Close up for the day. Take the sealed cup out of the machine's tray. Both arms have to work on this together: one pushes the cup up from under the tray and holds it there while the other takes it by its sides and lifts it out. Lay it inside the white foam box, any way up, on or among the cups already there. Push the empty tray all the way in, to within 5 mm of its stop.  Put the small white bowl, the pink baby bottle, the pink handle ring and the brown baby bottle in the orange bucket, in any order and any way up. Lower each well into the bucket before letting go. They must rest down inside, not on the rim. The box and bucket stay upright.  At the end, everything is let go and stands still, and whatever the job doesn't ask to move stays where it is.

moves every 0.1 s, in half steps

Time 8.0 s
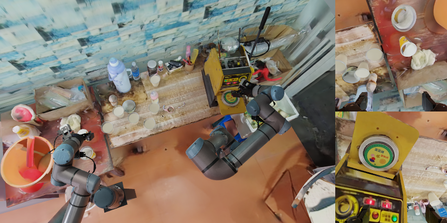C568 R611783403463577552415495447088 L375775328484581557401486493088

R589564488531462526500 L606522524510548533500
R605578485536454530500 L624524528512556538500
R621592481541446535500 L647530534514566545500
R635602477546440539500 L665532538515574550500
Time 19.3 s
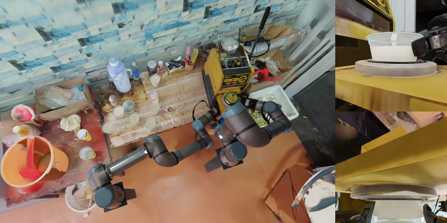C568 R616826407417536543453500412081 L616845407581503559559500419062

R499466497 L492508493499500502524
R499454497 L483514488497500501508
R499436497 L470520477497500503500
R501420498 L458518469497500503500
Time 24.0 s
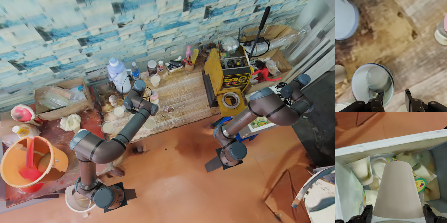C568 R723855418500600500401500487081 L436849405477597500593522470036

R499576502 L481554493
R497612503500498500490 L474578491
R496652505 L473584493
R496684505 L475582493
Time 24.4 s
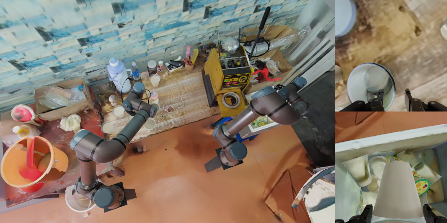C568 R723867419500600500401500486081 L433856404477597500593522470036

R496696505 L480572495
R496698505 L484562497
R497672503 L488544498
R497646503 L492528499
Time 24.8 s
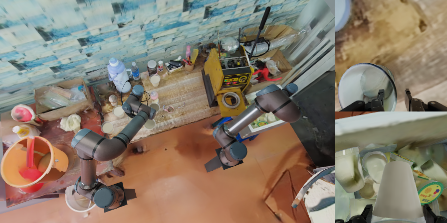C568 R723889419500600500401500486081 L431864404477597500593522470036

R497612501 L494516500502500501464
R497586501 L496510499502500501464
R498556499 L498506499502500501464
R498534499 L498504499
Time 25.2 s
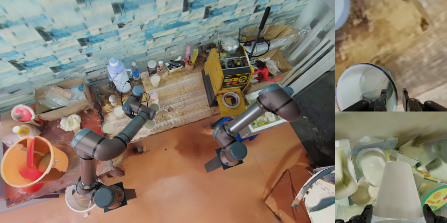C568 R723900420500600500401500486081 L431865404477597500593522470028

R498520499500500500514 L500502500500500500472
R498510499500500500507 L500500500500500500487
R498506499500500500507 L500500500500500500493
R498504499500500500507 L500500500500500500493
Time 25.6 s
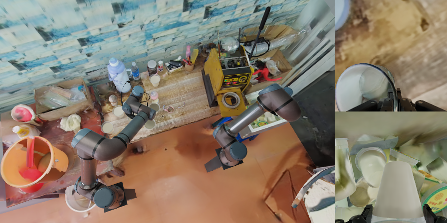C568 R723902420500600500401500486084 L431865404477597500593522470007

R498504499500500500507 L500500500500500500493
R498504499
hold
hold
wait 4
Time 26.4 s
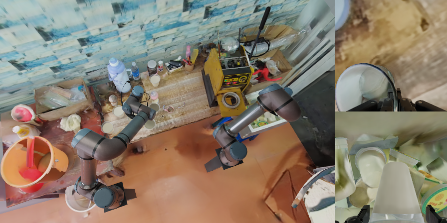C568 R723903420500600500401500486088 L431865404477597500593522470007

hold
R500482500 L504482499
R500464500 L509462499
R497430497502498501500 L520416498
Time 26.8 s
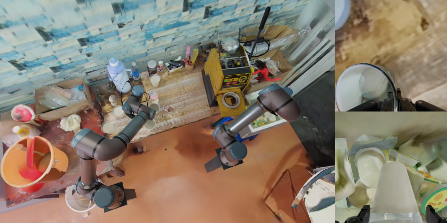C568 R722901419500600500401500486088 L431864404477597500593522470007

R496400492502494501500 L532374500
R488360479508488501500 L542330500
R482328466510482501500 L551300501
R465306450515472505500 L547278493
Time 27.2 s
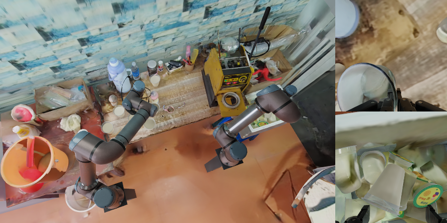C568 R721887418499600502402500481088 L435846404477597500593522470007

R446294435519464507500 L541264487500502500493
R412310417524452515483 L511264468499508497493
R384328401530442519483 L485266450498512495493
R353358388532434524467 L440290424495520490493
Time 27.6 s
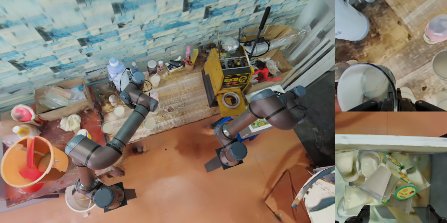C568 R712864408492599510407497463084 L438819401477597500592521468007

R332384380534428529467 L402314403494526487493
R317402375534424531460 L364350385493530485493
R309412373536422531468 L340380375493532485493
R305418371535422533460 L324406367491534484493
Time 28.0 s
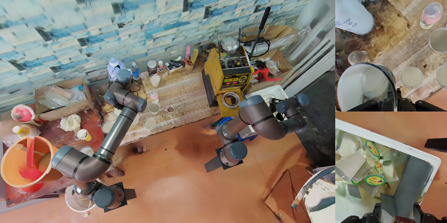C568 R691851393475595519424493436050 L423799389483599499589515457007

R305420371537420534468 L315422362491536482493
R302422374537422534461 L309430360491536482493
R300422376537422534469 L308434357491536482493
R289436395533430533470 L308436357491536484493
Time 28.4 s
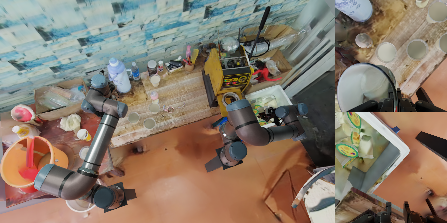C568 R667841378455587520450495414018 L400790373490599497582507444007

R279448411528438529478 L308436357488536485493
R282468439521450524486 L308436357488536485493
R289486463516462520493 L308436357487536487493
R322496481509474516500 L308436357486536487493
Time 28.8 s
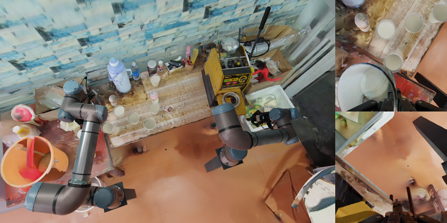C568 R642837369442580517471499404000 L377783356495600493573499432007

R355502492506482513500 L308436357486538487493
R404504496504488508500 L308434357486538487493
R441502499502494505500 L309436355486538487493
R468502500 L313442349486536487493
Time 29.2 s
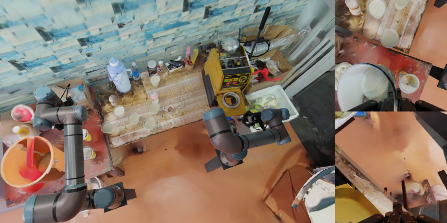C568 R628837369438577515477500403000 L353775339499599487561491422007

R485500499 L315448343486536487493
R492500499 L320458336485536488493
L324466329484536490493
L329476322484538490493
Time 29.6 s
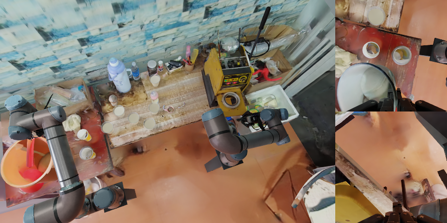C568 R627837369437576515477500403000 L331770320502598481548483414007

L335484316482538492493
L339490311482538492493
L342494308482536492493
L350496315484534492493
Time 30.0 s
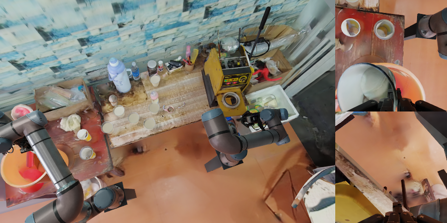C568 R626837368437577515477500403000 L311768298502596474534475409007

L360498324483532494493
L385498354487528495493
L408498381489522496493
L439498420492516497493
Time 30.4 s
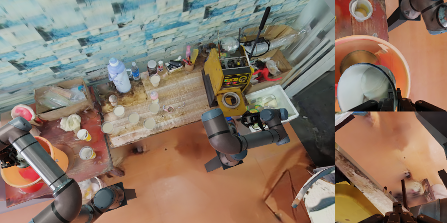C568 R626837369437577515477500403000 L297768280500595468522469408007

L462498451496510499493
L478498473
L489498488
L493498495
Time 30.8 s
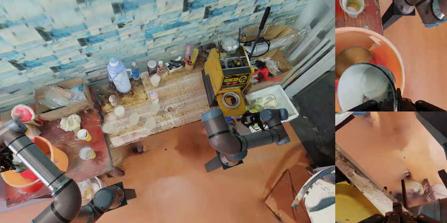C568 R626837369437577515477500403000 L293768276500594467519467407007

L496498499
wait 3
R497500514 L498518499
R495500528500502500500 L496538499
R489500543500504500500 L494584498
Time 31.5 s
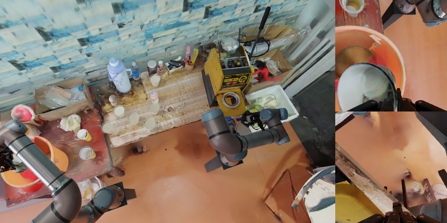C568 R626837369437576515477500403000 L293769276500594467519467407007

R487498555500506500500 L492622497
R483498573501518503500 L491660501
R481498586503530503500 L489686502
R479498598504544506500 L490704505
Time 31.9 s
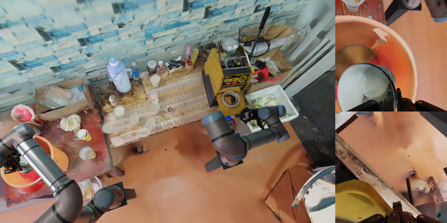C568 R624837378438576520470500405000 L291787276500594467519467407007

R478500607506554508500 L489712507
R477498610506560508500 L489716507
R478498613507564509500 L489720507
R478498613507566511500 L489720507
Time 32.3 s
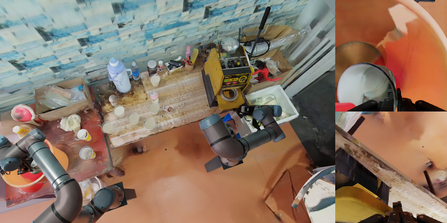C568 R622837391443574536448501415000 L289813277499594467519468407007

R480498614507566511500 L492718506
R478498611507566511500 L494694504
R479496609507564511500 L497672503
R480496595507552509500 L498634499
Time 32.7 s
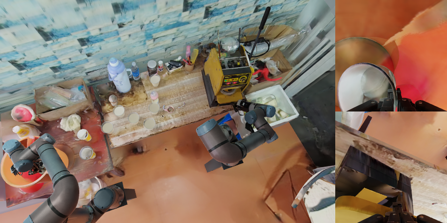C568 R620837404452571552427500432000 L288836278499594467519468407007

R483496581506538506500 L501604498
R486496565505524504500 L501568498
R488496553503514503500 L503542499
R491498545501506503500 L503522499498498499523
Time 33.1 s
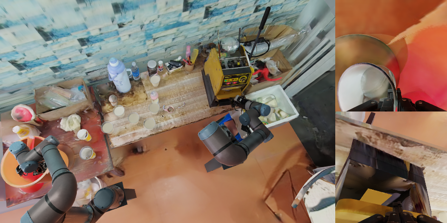C568 R618837413458569559418500442000 L288846278499594467519468407007

R493498540 L503512499498498499523
R495500528 L503506499498498499523
R497498520 L503504499500498500523
R498498512 L503502499500500500519
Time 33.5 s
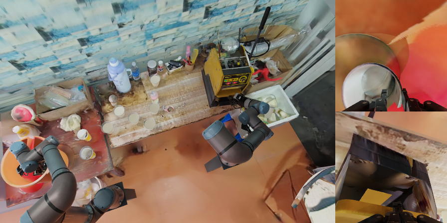C568 R618837417458568560418500443000 L288847278500594467519467408028

R498498506
R499498504
hold
hold
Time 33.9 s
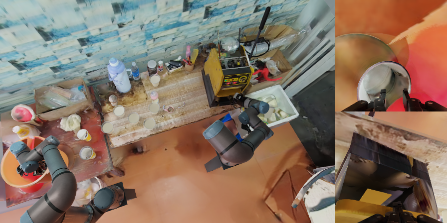C568 R618837417458568560418500443000 L288847278500594467519467407030

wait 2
R499498504
R499498504
R499500504
R501500504
R501500504
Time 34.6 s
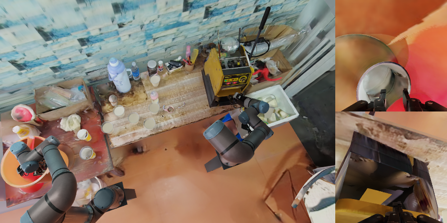C568 R617837418458568560418500443000 L288847278500594467519467407030

R501500504
R501500504
R499500504
R499500504
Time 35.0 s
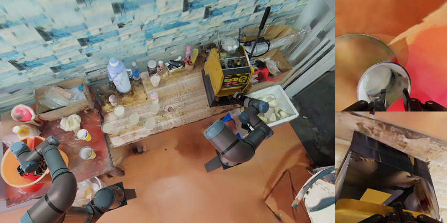C568 R617837418458568560418500443000 L288847278500594467519467407030

R499500504
R499500504
hold
R501500504
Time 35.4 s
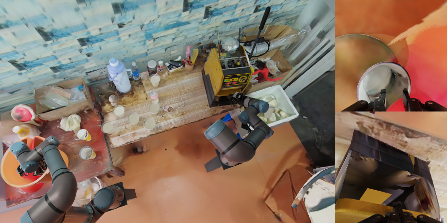C568 R617837419458568560418500443000 L288847278500594467519467407030

R501500504
R501500504
R501500504
R500500500
hold
R501500498
R501498496
R500498494
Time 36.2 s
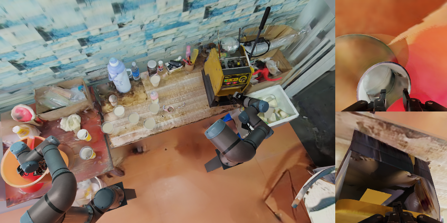C568 R617837419458568560418500442000 L288847278500594467519467407030

R501498492
R500500494
R500502494
R499502496
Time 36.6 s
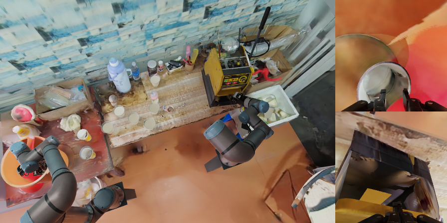C568 R617837418458568560418500442000 L288847278500594467519467407030

hold
hold
hold
R510498482 L500482500
R519494469 L500464500
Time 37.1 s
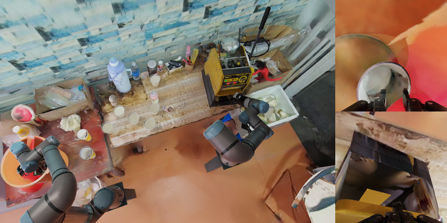C568 R618837417458568560418500443000 L288847278500594466519467408030

R547486449496502499514 L501422498
R570480433494504498507 L503384497
R605470441486512493528 L506340494
R632462455481516489528 L511308493
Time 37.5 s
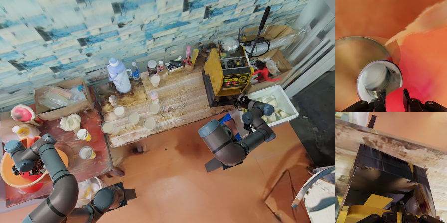C568 R625835411460570559417499444009 L289834278500594466519467408030

R665452468472524484540 L514286490
R694444478464530481540 L517272489
R701444483462532481540 L531274502
R701444487460532480540 L547280518502504501500
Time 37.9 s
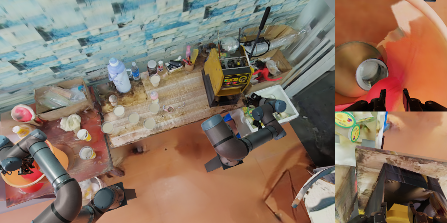C568 R647829408471580552411498454043 L290808277500594466519467408030

R671454489468528483540 L577316552504510501500
R641462492474522485539 L604352585505516504500
R597474495482516490534 L631400615505520504500
R560484498490510492525 L648440636507524505500
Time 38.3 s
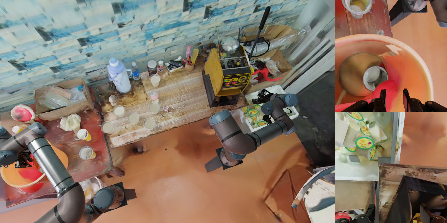C568 R664824407481587545407499463078 L301790286497595468514469406030

R534490499493506495515 L663472647507526505500
R517494500497502497505 L672492651509526505500
R510496501 L682512648509528505505
R506498502 L688522641509528505505
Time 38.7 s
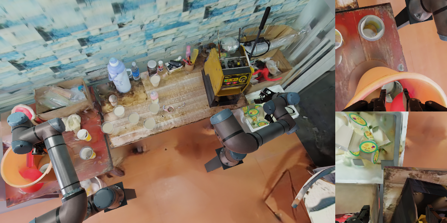C568 R667823406483588544406500465088 L319787302492595471506471404030

L693534633509528505511
L698544626509528505511
L701554616509528503515
L704560609509528503512
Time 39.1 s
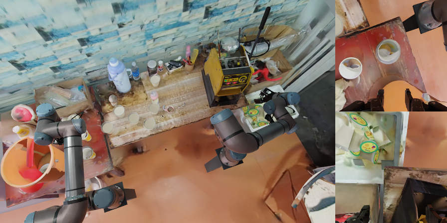C568 R667823407483588543407500464088 L345792320487596476494475403039

L706564603509526503516
L706566601509526503513
L707568599509526503516
L707568599509528503512
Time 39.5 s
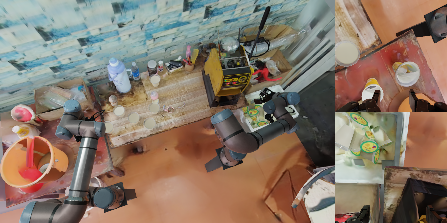C568 R667823407483589543407500464088 L369800333483597482483479404052

L707570599509528503516
L707570599509528503513
L709570600509528503516
L709570598509528503512
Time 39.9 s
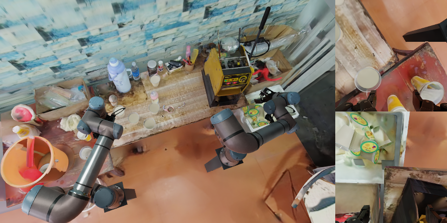C568 R667823407483589543407500464088 L394808345480597488472483406064

L707570599509526503514
L707570599509526503509
L709570600510526501507
L708570602510526501500
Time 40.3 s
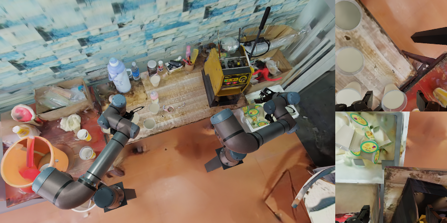C568 R667823407483589543407500464088 L418817357478597494462486409074

L708570602511528499500
L708570602511528499500
L708568602511528499500
L709568600511526499500
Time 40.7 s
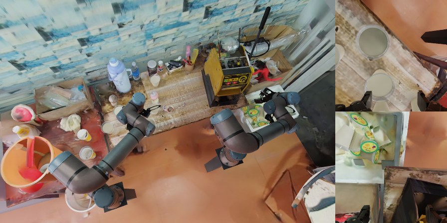C568 R667823407483589543407500464088 L443825370477597500452489413075

L709568600511526499500
L709570600511526499500
L708570602511526499500
L708570602511528499500
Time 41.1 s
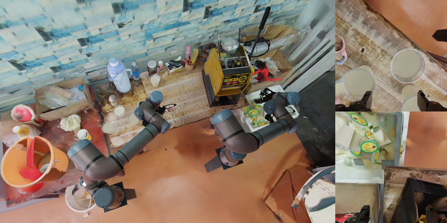C568 R667823407483589543407500464088 L468833382478597507443493418075

L708570602511528499500
L708570602511526499500
L692564594511524499500
L674560586508522501500
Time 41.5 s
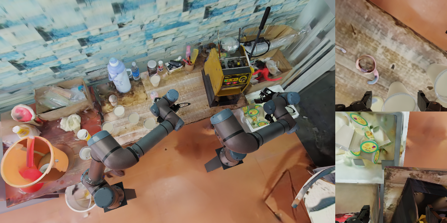C568 R667823407483589543407500464088 L492841394479597513434496425075

L635568568508520501500
L602578554508518501500
L563582539506516500500
L535584527504514499500
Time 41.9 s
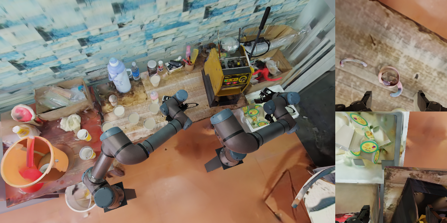C568 R667823407483589543407500464088 L505849401480596518429498429075

L518564517504510499500
L507544509503506499500
L503526503
L502514501
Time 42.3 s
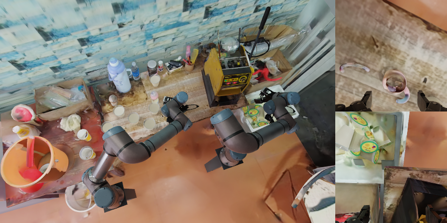C568 R667823407483589543407500464088 L507856403481596520427500432075

L500508500
L500506500
hold
hold
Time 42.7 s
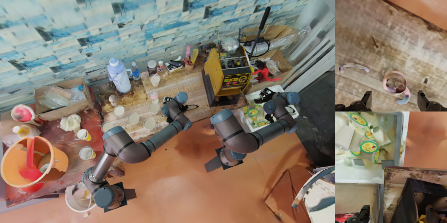C568 R667823407483589543407500464088 L507856403482596520426500432075

hold
L497514503
L494528506
L487554514
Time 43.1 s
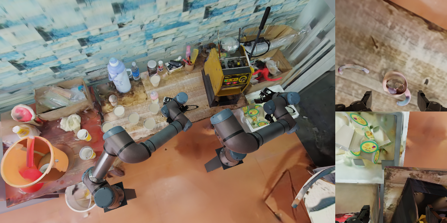C568 R667823407483589543407500464088 L507857403482596520426500432075

L480576521
L478580522
L480578521
L483568518
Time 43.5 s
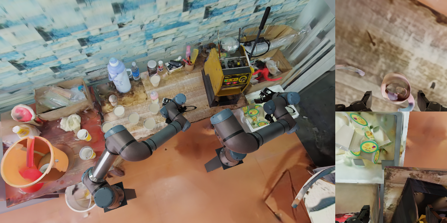C568 R667823407483589543407500464088 L505866405482596520426500432075

L487560514
L490542509
L494526506
L494514504500500500460
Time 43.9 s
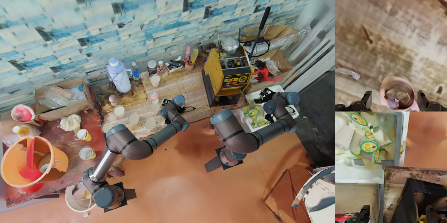C568 R667823407483589543407500464088 L504873406482596520426500432075

L497506503500500500460
L497502501500500500460
hold
L497500501500500500460
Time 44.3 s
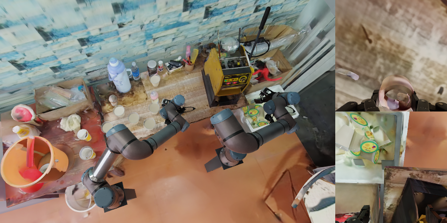C568 R667823407483589543407500464088 L504874407482596520426500433052

L497498501500500500468
L497498501500500500481
L497498501500500500481
L500480494500500500481
L503462486
